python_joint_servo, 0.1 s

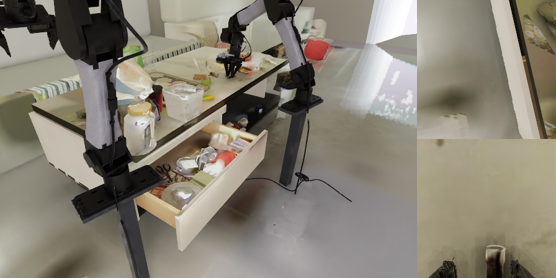R joints -3 125 96 -63 -14 -97, 405 -377 25, -3 25 -97, 100 6 -2, 30. L joints 13 78 100 -84 5 10, 278 451 304, 48 2 -88, 3 -100 -1, 94. Camera -516 546 458, 65 -55 -53, -65 -76 0
right.servo_j([-0.048, 2.179, 1.672, -1.108, -0.252, -1.695])
right.gripper.move(0.030)
left.servo_j([0.227, 1.353, 1.740, -1.463, 0.093, 0.170])
left.gripper.move(0.094)

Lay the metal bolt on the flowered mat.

right.servo_j([-0.061, 2.192, 1.658, -1.065, -0.256, -1.698])
right.gripper.move(0.029)
